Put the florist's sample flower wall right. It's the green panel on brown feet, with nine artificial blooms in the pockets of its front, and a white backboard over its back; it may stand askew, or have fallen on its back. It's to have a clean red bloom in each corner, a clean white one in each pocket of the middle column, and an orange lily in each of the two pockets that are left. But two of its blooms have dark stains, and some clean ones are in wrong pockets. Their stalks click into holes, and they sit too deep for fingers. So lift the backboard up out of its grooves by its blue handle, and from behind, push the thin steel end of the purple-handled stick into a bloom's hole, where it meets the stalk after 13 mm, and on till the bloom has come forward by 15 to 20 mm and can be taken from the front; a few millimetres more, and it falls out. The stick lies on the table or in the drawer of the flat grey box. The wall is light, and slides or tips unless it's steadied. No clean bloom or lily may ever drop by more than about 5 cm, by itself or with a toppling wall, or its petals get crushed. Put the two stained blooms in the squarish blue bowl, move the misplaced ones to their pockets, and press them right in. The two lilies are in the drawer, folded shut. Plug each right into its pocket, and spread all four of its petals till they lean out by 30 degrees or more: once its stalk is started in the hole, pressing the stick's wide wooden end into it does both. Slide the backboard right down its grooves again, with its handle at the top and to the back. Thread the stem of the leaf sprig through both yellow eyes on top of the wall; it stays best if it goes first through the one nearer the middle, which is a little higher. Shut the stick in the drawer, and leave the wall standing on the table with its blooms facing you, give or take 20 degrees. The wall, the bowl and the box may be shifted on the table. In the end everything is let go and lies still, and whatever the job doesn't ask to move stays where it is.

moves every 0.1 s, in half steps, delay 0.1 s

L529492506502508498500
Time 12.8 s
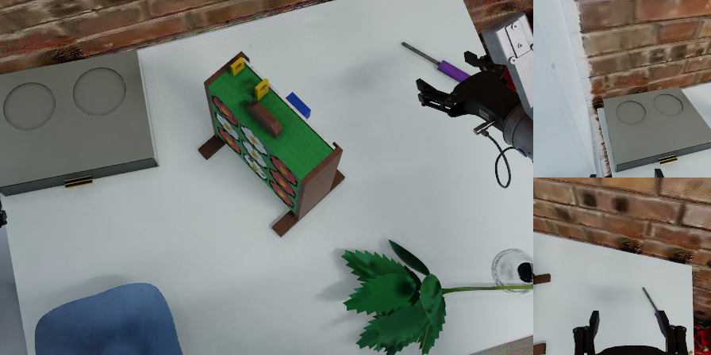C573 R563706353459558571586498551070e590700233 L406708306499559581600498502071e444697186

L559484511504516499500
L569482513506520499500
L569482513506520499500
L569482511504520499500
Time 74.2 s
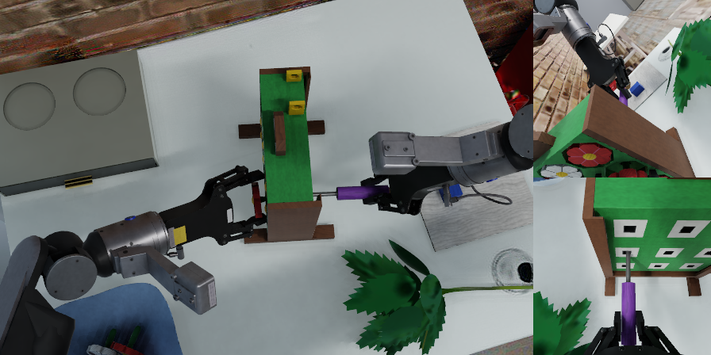C573 R537720313438578497494499600017e633639264 L501718312584535541505571429058e426690207

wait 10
R502504498 L500500500500500500476
R504508499 L500500500500500500476
R504506501 L500500500500500500486
R504506501 L500500500500500500490
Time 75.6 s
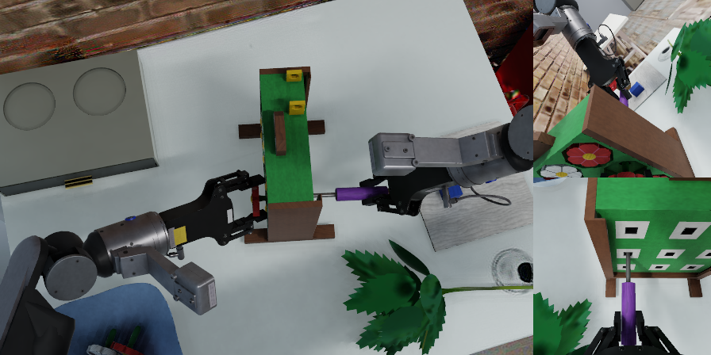C573 R537720313438578497494499600017e633639264 L501718312584535541505571429045e426690207

R504506501 L500500500500500500490
R504506501 L500500500500500500490
R504506501
R504504501
R504504501
R504504501
R504504501
R504504501
R504504501
R504504501
R504504501
R504504501
R504502499
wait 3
L480500500
L462500499
L447500500
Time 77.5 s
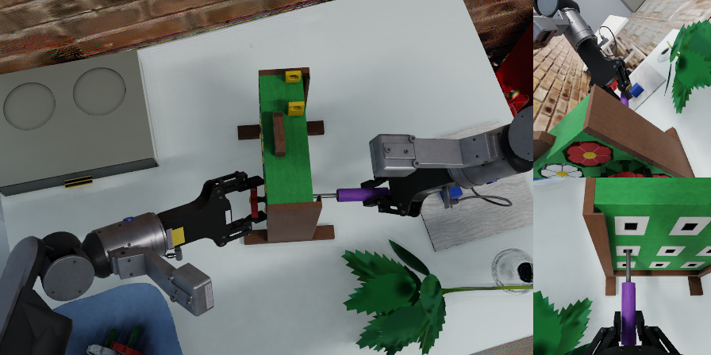C573 R537721313438578497494499600017e634639264 L500718311585534541505571429045e426690206

L445502500
R516498503 L464492528
R532498504 L483478558
R535496507 L496466564
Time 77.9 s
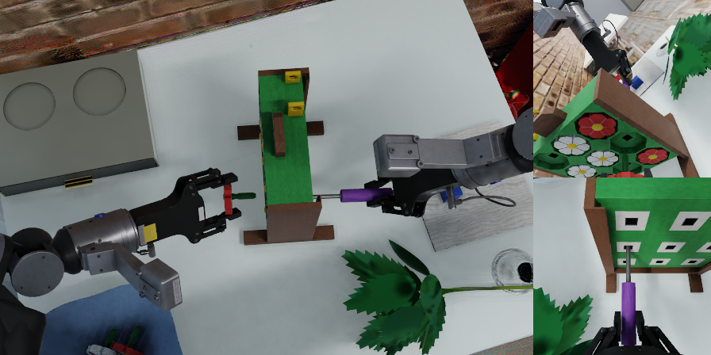C573 R540721313438579497494499600017e634638263 L492717314584535540505570429045e423688208

R533496506 L496468564
R535496507 L496468566
R534498504 L496468564
R517480530 L496468562
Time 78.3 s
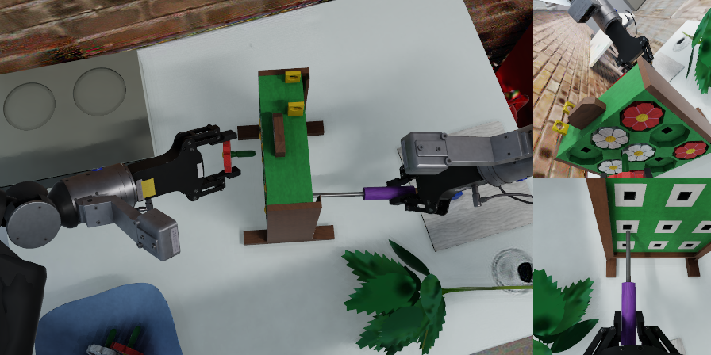C573 R547721314438579497494499600017e636636261 L492711326584535541505571429045e426687220

R501462551500500498490 L496470562
R487450569 L496468564
R485450568 L497480538
R487450569 L499492514
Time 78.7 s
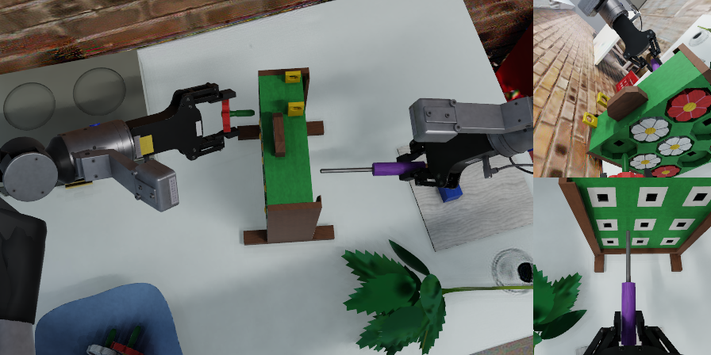C573 R549715322440580496495501600017e634637263 L491705338584535541505571429045e428684230

R488454563504500501490 L498502502
R488466543
R489470535 L498502502
R492472533 L498502502
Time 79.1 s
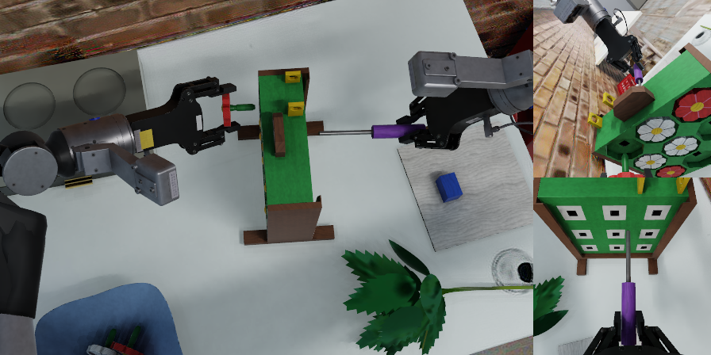C573 R548709332440580497495500600017e631639269 L492704339584535541505571430045e429684232

R490472533 L498502502
R491478527
R492480523
R492482519
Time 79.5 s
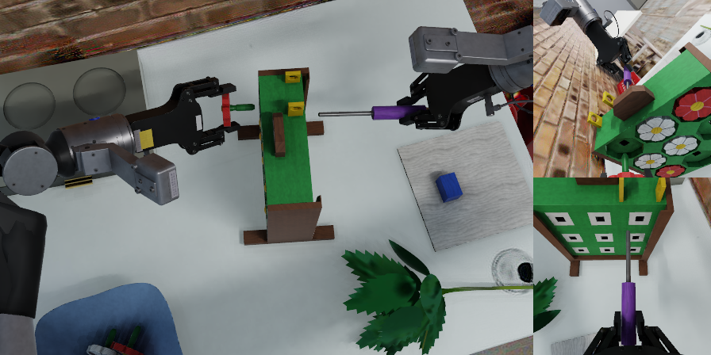C573 R548706337440580497495500600017e629640272 L492704339584535541505571429045e429684232

R491484515
R492486513502498500490
R492484513 Le491494502
R491484515 Le491494502
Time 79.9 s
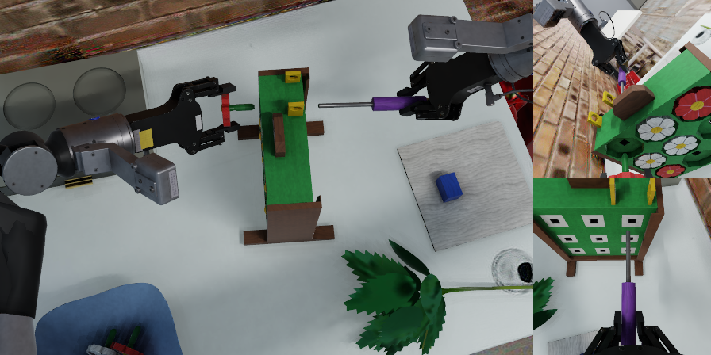C573 R548704340441581497495500600017e628640273 L492704339584535541505571429045e429684232

R493486513
R492490509
R493490505
R493492503
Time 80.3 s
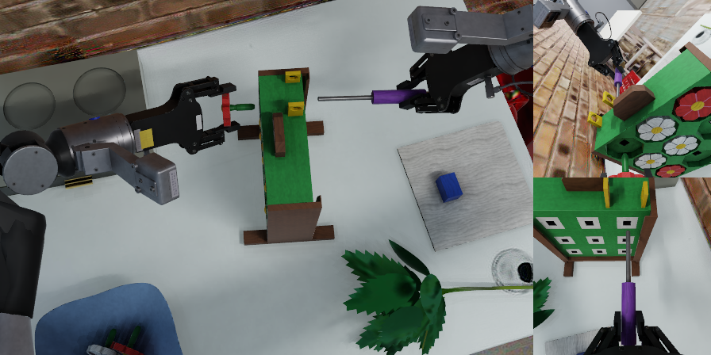C573 R548703341441581497495499600017e627640274 L491704339584535541505571429045e428683232

R493492503
R493492503
R493492503
R496496501
hold
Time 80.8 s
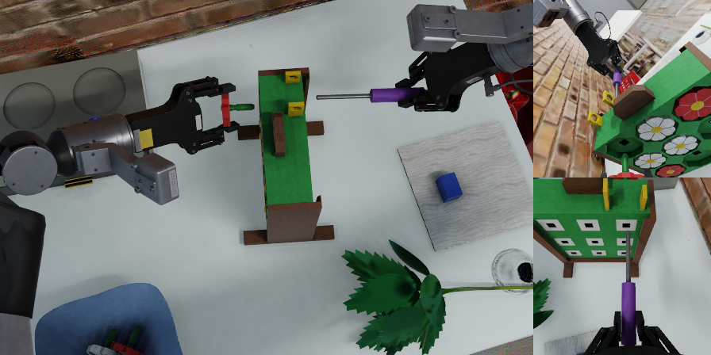C573 R547702342441580497494499600017e627640275 L491704339584535541505571429045e428683232

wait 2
R494500499 L504500501
R492500499 L510500500
R490502498 L514500499
R488502498 L517498497
R491502496 L515500497
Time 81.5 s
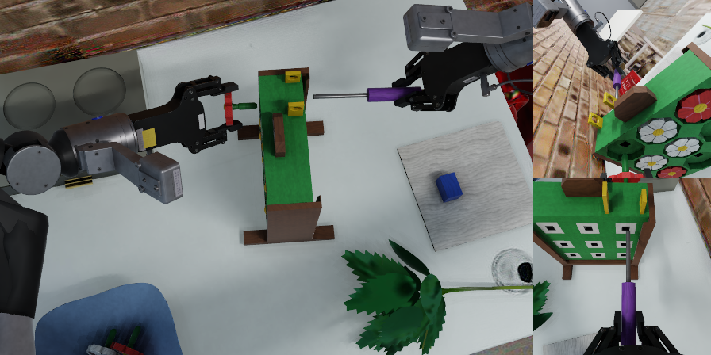C573 R546702342440580498494499600017e626640275 L493704339584535541505571429045e428683232

R491502496 L511500496
R488504498 L511500498
R486504497 L511502498
R491504496 L509500498
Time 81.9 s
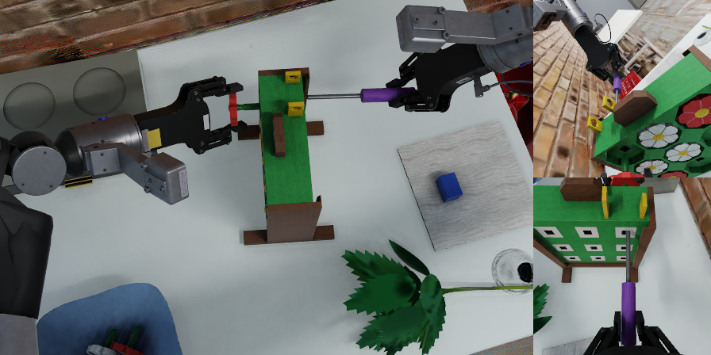C573 R544703342440580498494498600017e626641275 L494704339584535541505571429045e428683232

R497504495 L509500498
R498502498 L511500498
Re500488502 L514502499
Re500486502 L514502499
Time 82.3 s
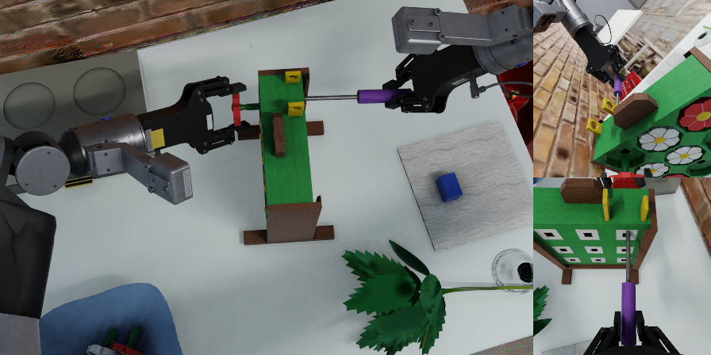C573 R543703341440580497494499600017e626641276 L495704339584535541505571429045e429684232

L514500499
L516500499
L516500499
L516500499
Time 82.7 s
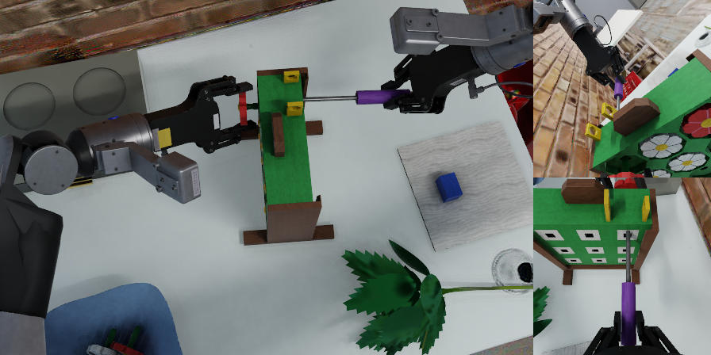C573 R543703341440580497494499600017e626639276 L497704339584535541505571429045e430684232

L514500499
L514500499
L513500496
L511500496
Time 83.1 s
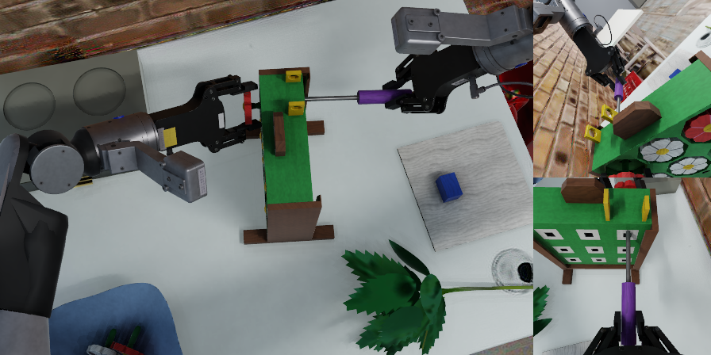C573 R543703341440580497494499600017e626639276 L499705339584535542506571429045e430684232

L509500496
L507500497
L507500497
L507500497
L507500497
L507500497
L507498497500502500514
L507500497500502500514
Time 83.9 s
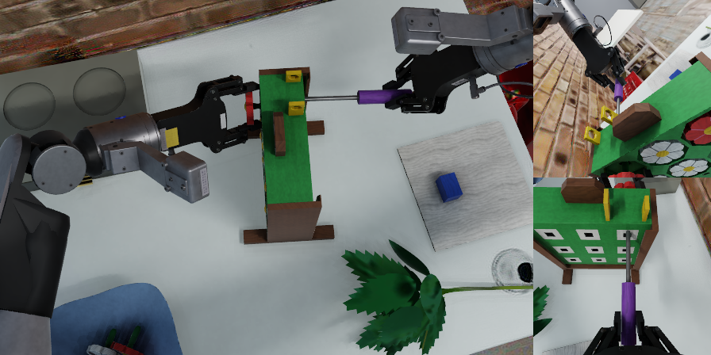C573 R543703341440580497494499600017e626639276 L499704339584535542505571429047e430684232

L507500497500502500511
L505500497
L505500497
L505500497
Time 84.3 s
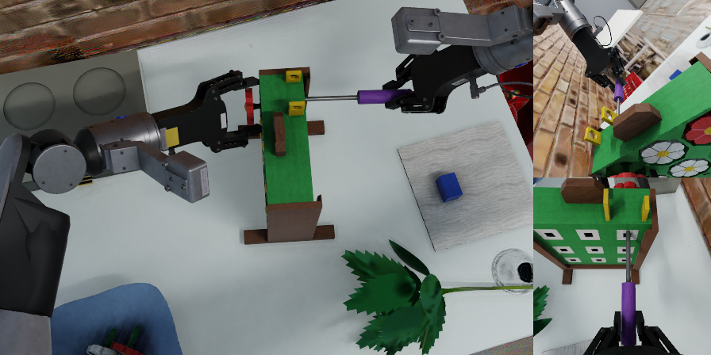C573 R543703341440580498494499600017e626639276 L499704339584535541505571429058e430684233

L505500497
L480500498
L460500499
L446502504
L464502506
L485502503
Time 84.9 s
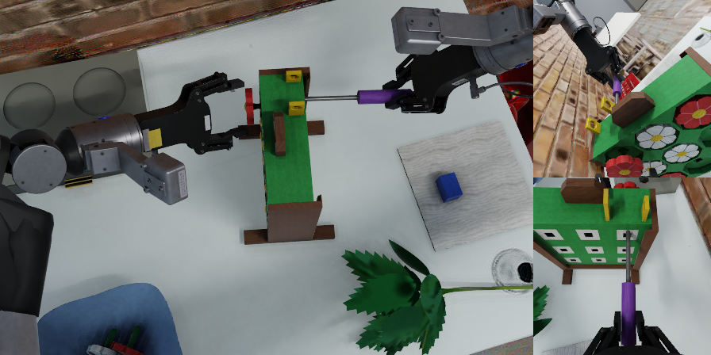C573 R543703341440580498494499600017e626639276 L494704339585535540504571429058e429683232

L493500503500498500467
L493500503500498500467
L493500503500498500479
L494500501500498500495
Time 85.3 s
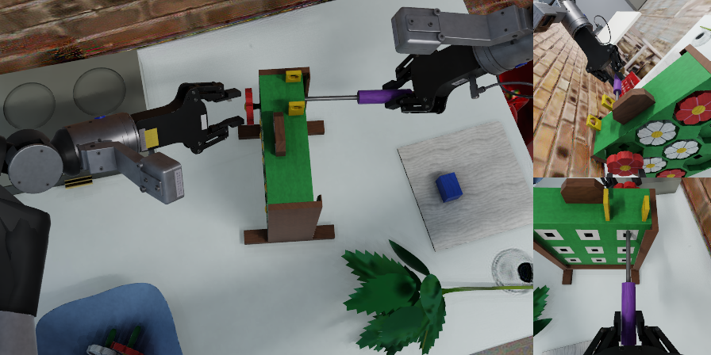C573 R543703341440580498494499600017e626639276 L493704339585535540505571429031e428683232

L494500501
L498500502
hold
L508500501
L518500503
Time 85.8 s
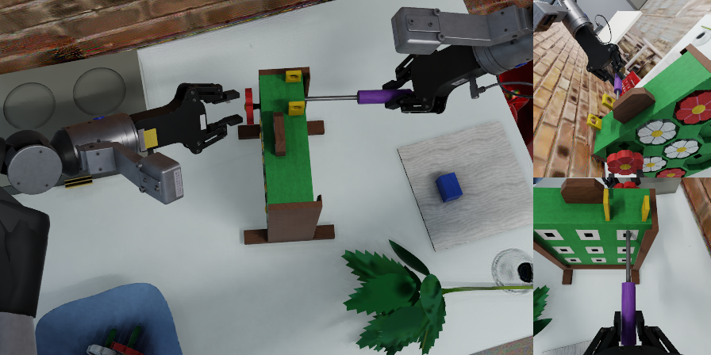C573 R543703341440580498494499600017e626639276 L493704339584535541505570429026e428683232

L526500501
L522500500
L518500499
L512500500
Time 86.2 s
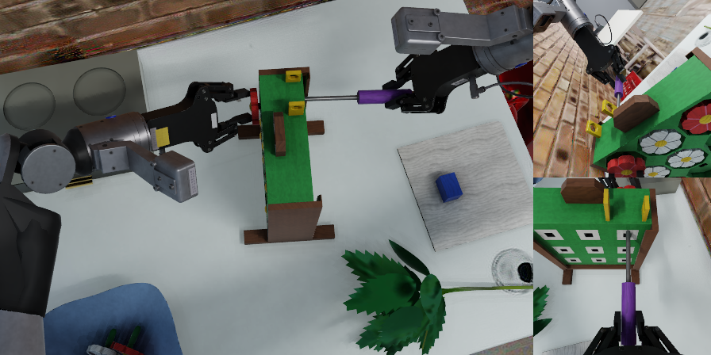C573 R543703341440580498494499600017e626639276 L497704339584535541505571429026e430684233

L512500500
L514500501
L516500499
L516500499
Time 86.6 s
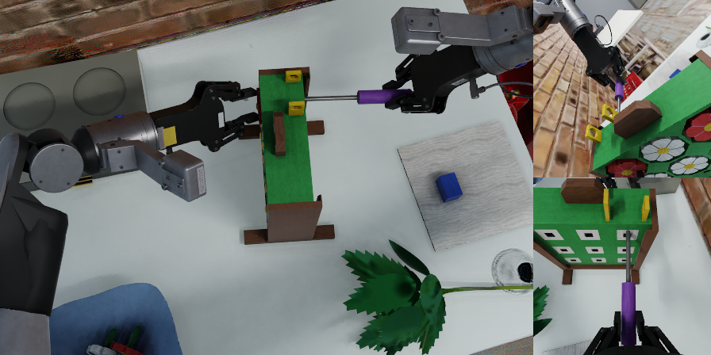C573 R543703341440580498494499600017e626639276 L498704340584535541505571429026e430684233

L510502500
L506500499
L506500499
L506500499
L506500499
L506500499
L506500499
L506500499
L490500498
L474500495
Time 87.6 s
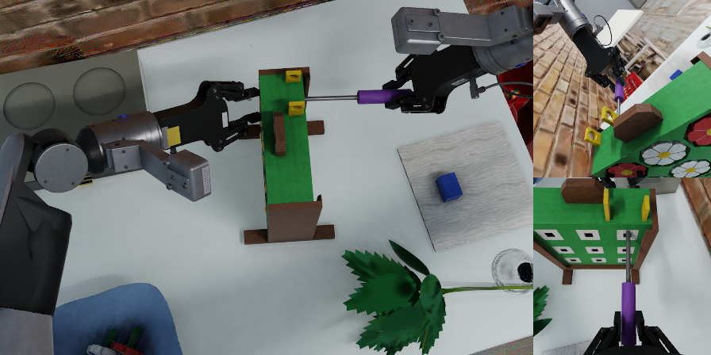C573 R543703341440580498494499600017e626639276 L500704340584535541505571429026e431684233

R516496501499498494490 L460500497
R532492504500498490490 L453502499
R524520511501502494490 L471524503498498502518
R513546507 L489542504500498502518
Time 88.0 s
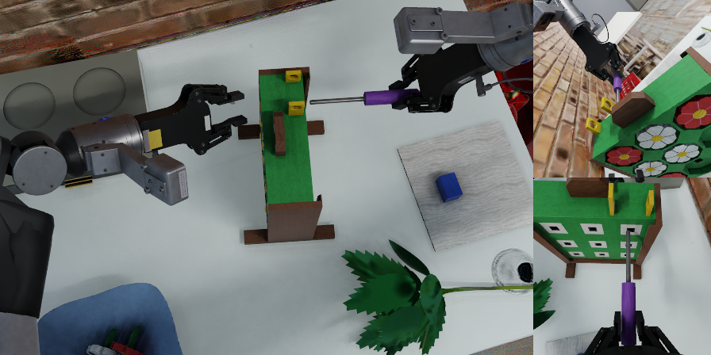C573 R546703342443582497492499600017e626639276 L494705339584535541505570429029e429684232

R508556500 L500544500500498500511
R504532499 L502526498
R506526501 L500522500498500500518
R506528503 L500522500500500500518
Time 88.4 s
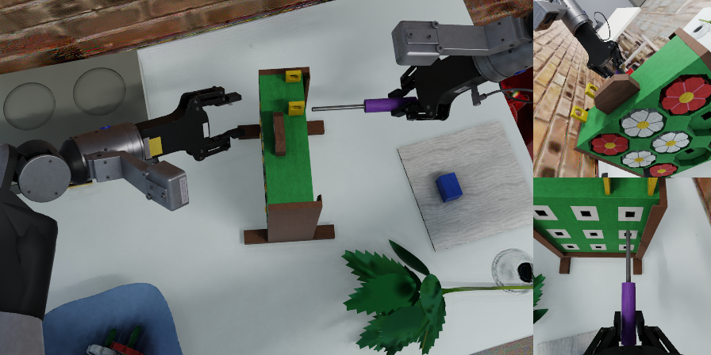C573 R546710342444582497493499600017e625640277 L493711339584535542506570429043e430684232

R506530501 L500524502500500502511
R504524501 L500520500
R504520503 L500514500
R506518503 L500512502
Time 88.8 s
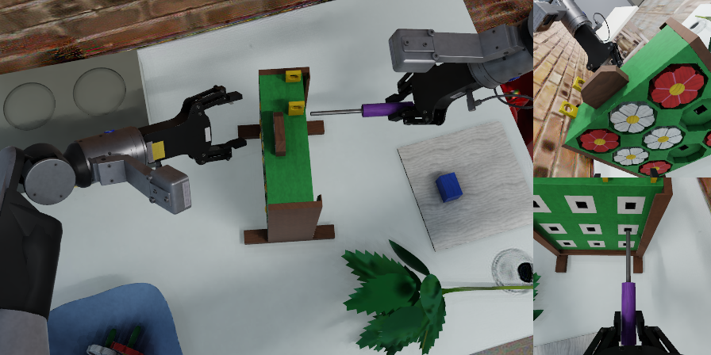C573 R546714342443582497493499600017e624641277 L493715339584535541505570429060e431685232

R506518501 L500512500
R506516501 L500512500
R506516501 L500512500
R506512503 L500510500
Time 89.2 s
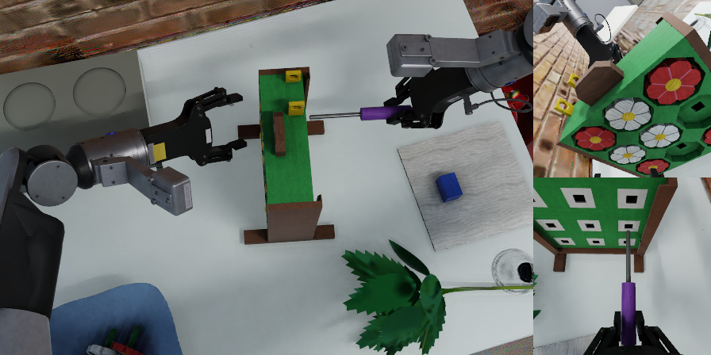C573 R546717342443582497493499600017e624642277 L493717339584535541505571429060e431685233

R506508503 L498506500
R506504503 L498504500
R507504503
R507504503
R506504501
R506504501
R506504501
R506504501
R506504503
R506502503
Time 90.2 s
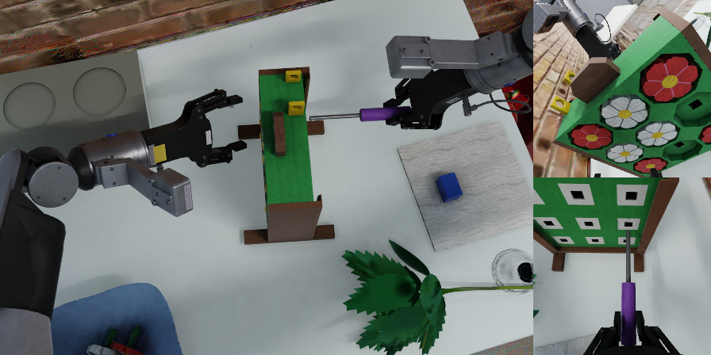C573 R546719342443582497493499600017e624643278 L493718339584536541505570429060e432685233

R506502501
R504502501
R504502501
R504502501
R504502501
R504502501
R504500501
R504500503
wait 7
R496500497 L506500501
R494500497 L510500502
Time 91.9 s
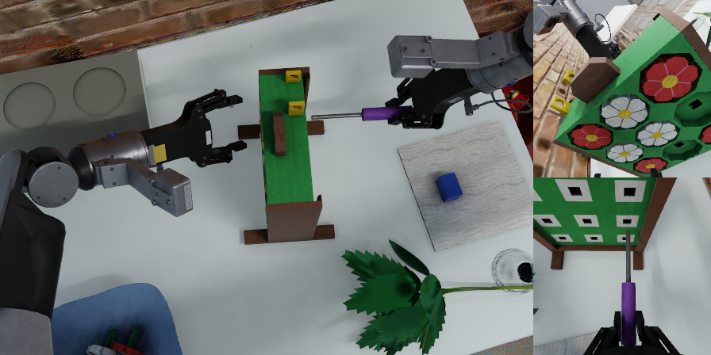C573 R547719342444583497493499600017e624643278 L493719339584536541505570429060e432685233

R493500497 L514500501
R493500497 L514498501
R493498497 L514498501
R494498499 L514498501
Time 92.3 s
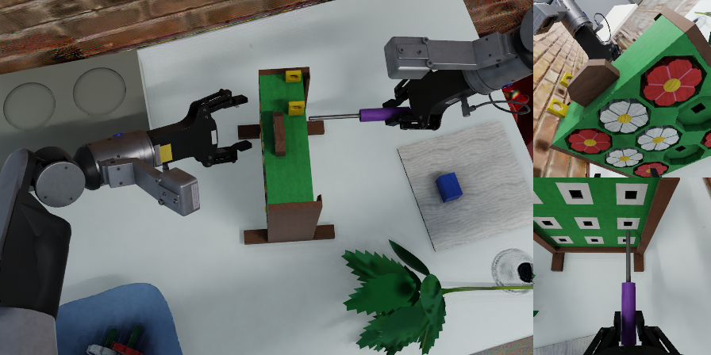C573 R546719342444583497493499600017e624643278 L495719339584536541505570429060e433685233

R494500499 L514498501
R494500499 L516496501
R492500499 L516496501
R492500499 L514498501
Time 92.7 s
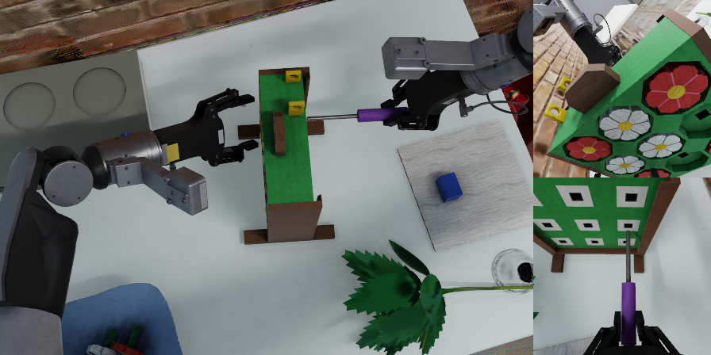C573 R545719342444583497493499600017e623643278 L498719339584536541505570429060e434686233

R492498499 L508498500
R490498498 L504498501
R488498500
R486498499
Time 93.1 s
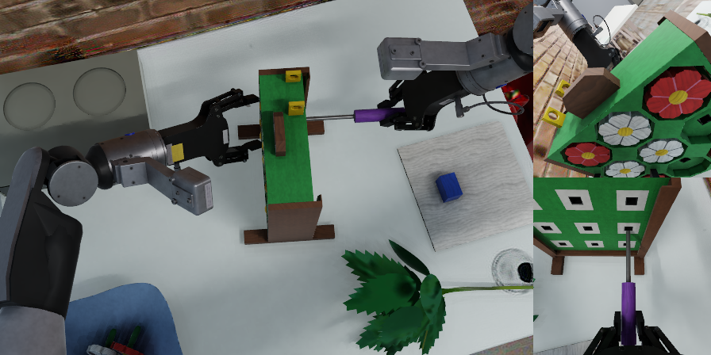C573 R544719341444583497493499600017e623643278 L499719339584536541505570429060e434686233

R486500499
R484500499
R484500497
R486498497
